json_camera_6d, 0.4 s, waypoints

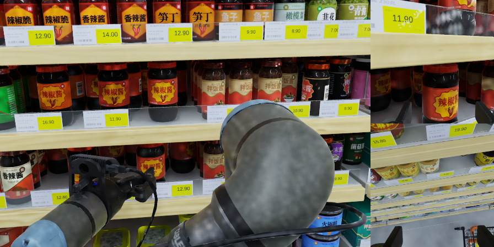R 1001 120 801, 1 70 72, 100 1 -2, 88. L -107 98 803, 34 -30 89, 94 8 -33, 76. Camera 236, -1 -96 -29
{"right": {"position": [1.001, 0.120, 0.801], "rotation": [0.020, -0.716, 0.697, 1.000, 0.009, -0.020], "gripper": 0.088}, "left": {"position": [-0.107, 0.098, 0.803], "rotation": [-0.030, -0.952, -0.306, 0.941, 0.076, -0.329], "gripper": 0.076}}

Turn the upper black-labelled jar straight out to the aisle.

{"right": {"position": [1.001, 0.120, 0.801], "rotation": [0.020, -0.716, 0.697, 1.000, 0.009, -0.020], "gripper": 0.088}, "left": {"position": [-0.111, 0.099, 0.785], "rotation": [-0.030, -0.952, -0.306, 0.945, 0.073, -0.320], "gripper": 0.077}}
